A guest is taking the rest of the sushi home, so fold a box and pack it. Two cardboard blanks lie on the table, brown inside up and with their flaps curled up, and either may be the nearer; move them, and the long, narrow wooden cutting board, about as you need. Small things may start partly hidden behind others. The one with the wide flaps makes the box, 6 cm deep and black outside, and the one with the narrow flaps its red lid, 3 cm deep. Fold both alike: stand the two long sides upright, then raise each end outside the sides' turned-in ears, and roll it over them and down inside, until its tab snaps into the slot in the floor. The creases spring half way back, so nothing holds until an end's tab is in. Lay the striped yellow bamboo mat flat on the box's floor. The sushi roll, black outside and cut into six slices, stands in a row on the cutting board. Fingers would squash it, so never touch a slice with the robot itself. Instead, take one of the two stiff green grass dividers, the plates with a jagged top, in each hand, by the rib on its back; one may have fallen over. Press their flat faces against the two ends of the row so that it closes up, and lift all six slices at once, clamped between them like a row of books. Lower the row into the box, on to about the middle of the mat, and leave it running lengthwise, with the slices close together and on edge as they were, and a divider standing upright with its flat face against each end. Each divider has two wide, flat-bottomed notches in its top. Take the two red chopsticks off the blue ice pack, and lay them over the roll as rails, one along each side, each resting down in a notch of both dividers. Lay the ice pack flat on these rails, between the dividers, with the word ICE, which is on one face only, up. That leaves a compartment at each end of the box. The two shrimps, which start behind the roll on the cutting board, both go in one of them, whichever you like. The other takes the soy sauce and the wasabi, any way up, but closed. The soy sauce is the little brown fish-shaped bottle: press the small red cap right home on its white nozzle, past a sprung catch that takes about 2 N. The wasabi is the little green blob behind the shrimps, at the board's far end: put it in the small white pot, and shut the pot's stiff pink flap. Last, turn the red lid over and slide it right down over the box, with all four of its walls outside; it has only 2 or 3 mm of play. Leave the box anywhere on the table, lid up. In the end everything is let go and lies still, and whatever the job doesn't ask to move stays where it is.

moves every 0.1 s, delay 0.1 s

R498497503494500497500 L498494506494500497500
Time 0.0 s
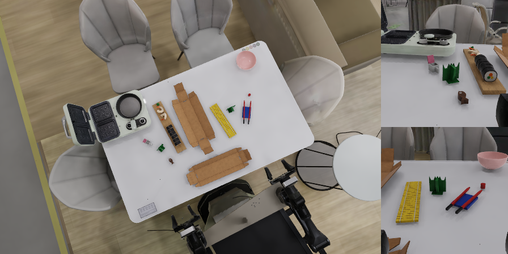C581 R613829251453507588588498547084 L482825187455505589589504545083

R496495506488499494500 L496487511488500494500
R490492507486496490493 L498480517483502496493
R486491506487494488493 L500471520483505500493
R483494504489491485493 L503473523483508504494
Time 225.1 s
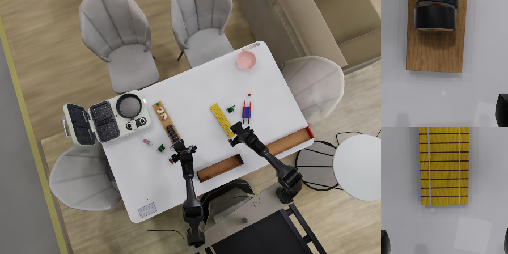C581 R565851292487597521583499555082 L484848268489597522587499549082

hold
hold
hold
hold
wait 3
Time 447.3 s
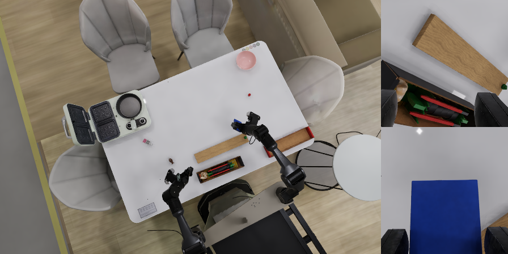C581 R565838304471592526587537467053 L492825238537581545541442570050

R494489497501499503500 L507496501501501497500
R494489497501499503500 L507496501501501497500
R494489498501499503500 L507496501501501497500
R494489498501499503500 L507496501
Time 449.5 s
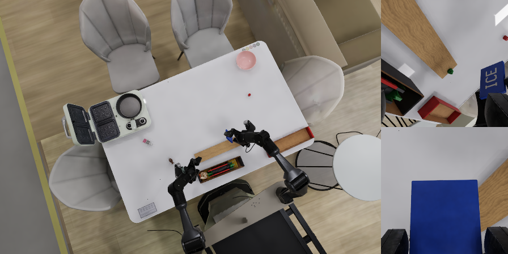C581 R551830286444582509568552449053 L508821250552567553503437578067

R461470466486505526500 L523489526499483481500
R463470468486505524500 L521489524499485482506
R468472472488505522500 L518490521499487484500
R472474476490504519500 L515492517499488486500
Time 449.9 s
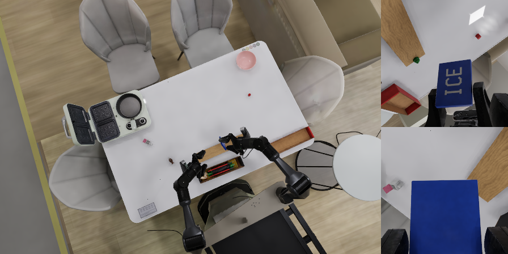C581 R542826277430571503555556438053 L515819257554559560481439577073

R480478484493502515500 L509493511500492491500
R482479486494501513500 L504495506500495495500
R483479487495501512500 L500497502500497497500
R483479486495501512500 L499497500
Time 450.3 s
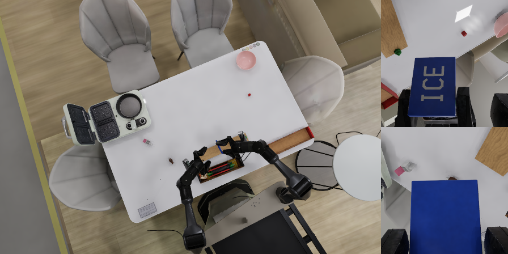C581 R537823272422563500546557432053 L518818262554554564469442575075

R484480487495501512500 L500497500
R486481488496501511500 L500497499
R487481489496500511500 L500497499
R487481489496500510500 L500498499
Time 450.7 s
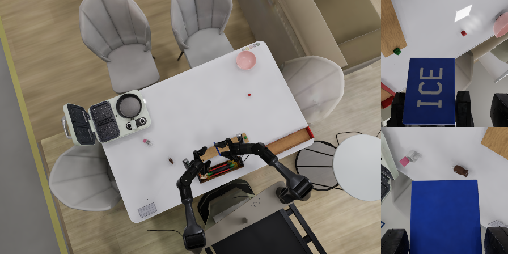C581 R533822269418557500540557428053 L518818262554554565468442575075

R487481489495500510500 L500497499
R489482490496500509500 L500497499
R491483492497500508500 L500498499
R492483494498499507500 L500498499
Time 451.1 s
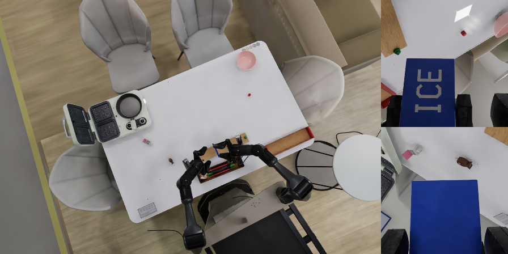C581 R532821267416555499538556426053 L518818262554554565468442575075

R493484495498499507500 L500497499
R493484495498499506500 L500497499
R493484495498499506500 L500498499
R493485495498499506500 L500498499
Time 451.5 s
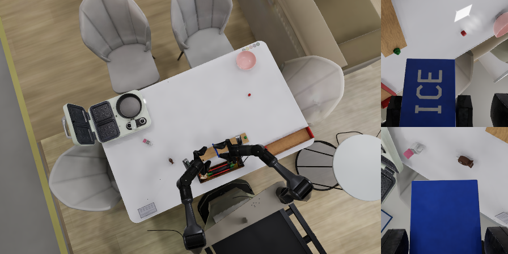C581 R532821267416554499537557426053 L518818262554554565468442575075

R493485495498499506500 L500498499
R493484495498499506500 L500497499
R493484495498499506500 L500498499
R493485495498499506500 L500498499
R493484495498499506500 L500498499
R493484495498499506500 L500498499
R493484495498499506500 L500498499
R493484495498499506500 L500498499
R493484495498499506500 L500498499
R494486495498499506500 L500498499
R495489496499499504500 L500498499
R497493497 L500497499
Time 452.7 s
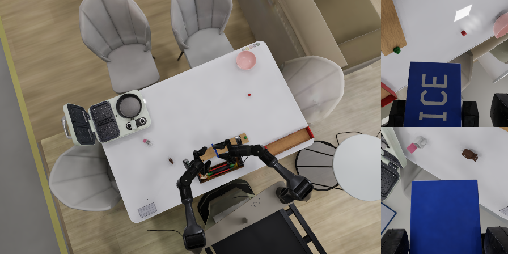C581 R530819266414551499535557425053 L519818262554554565467443575075

R498495498 L500497499
R499496498 L500497499
R499496498 L500497499
R499496498 L500497499
R499497498 L500497499
R499497498 L500497500
R499497498 L500497500
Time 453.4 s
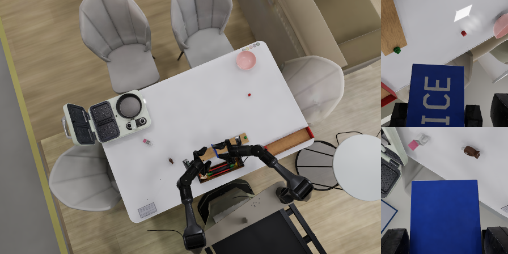C581 R530818266414550499534557426053 L519818262554553565466443575075

R499497498 L500498500
R499496498
R499497498
R499497499
R500498499
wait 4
L505503506
L511507512
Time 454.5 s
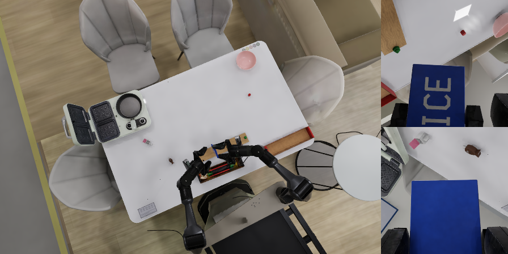C581 R530817266413550499534558426053 L519818262554553565466443575075

L515511516500501499500
L514513517
L511512514
L509509512
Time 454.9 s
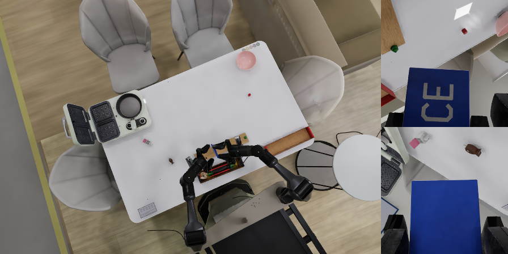C581 R530817266413550499534558426053 L523820266555553564466444575075

L507507510
L506505510
L504504507
L505504507
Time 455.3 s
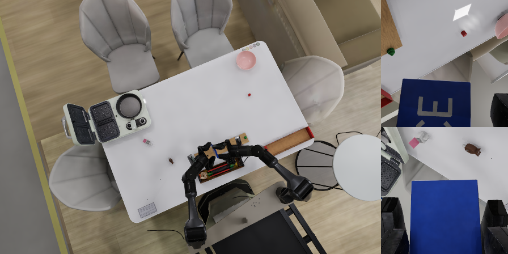C581 R530817266413550499534557426053 L525822268555553565465444575075

L505504507
L506505508
L504504506
L502502505
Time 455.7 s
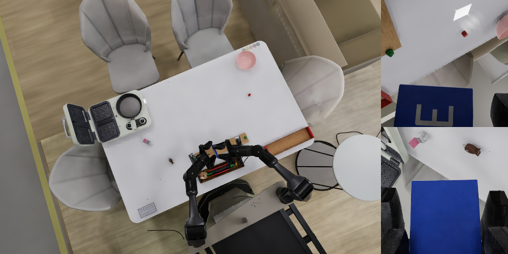C581 R530817266413550499534557426053 L526824270555553565465444575075

L501501503
L501500502
L501500502
hold
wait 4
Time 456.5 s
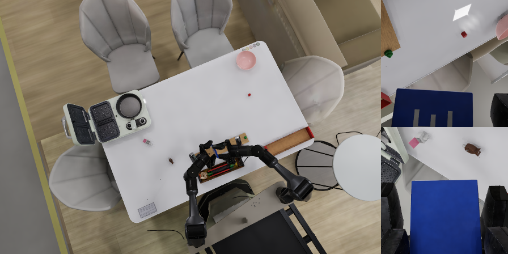C581 R530817266413550499534557426053 L527824271555553565465444575075

hold
hold
L500500500500500500495
L500500500500500500495
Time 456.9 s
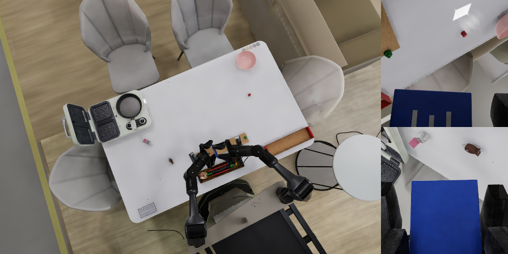C581 R530817266413550499534557426053 L527824271555553565466443575074

L500500499500500500492
L500500499500500500492
L500500500500500500492
L500500500500500499492
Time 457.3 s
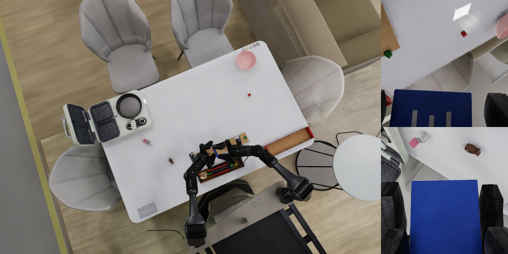C581 R530817266413550499534557426053 L527824271555553565466443575065

L500500499500500499492
L500500499500500500492
L500500499500500500492
L499500500499500499492
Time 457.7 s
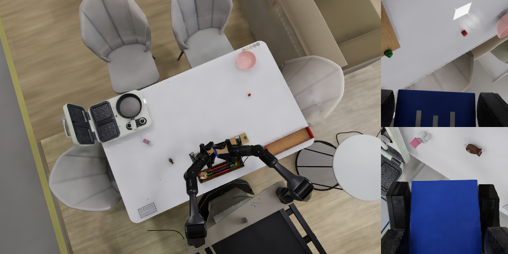C581 R530817266413549499534558426053 L527824271555553565466443575054

L499500500499500499492
L499500500500500499495
L498500499500499499495
L499500499499499500506
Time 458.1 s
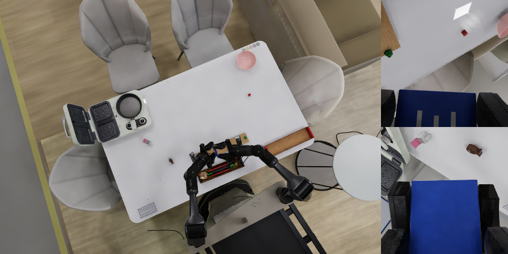C581 R530817266413549499534558426053 L527824272555553565466443575053

hold
hold
hold
hold
R499501499500499500523
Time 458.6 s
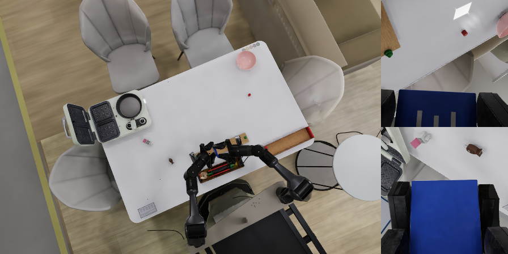C581 R530817266413549499534558426053 L527824272555553565466443575053

R499500500500499500523
R500500501500500500514
R500500503
R500500503
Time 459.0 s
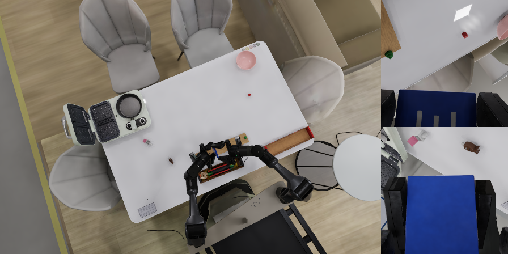C581 R530817265413549498535557426074 L527825271555553565466444575053

R500500503
R500500504
R514493504
R527486505
R537481504
R542481506
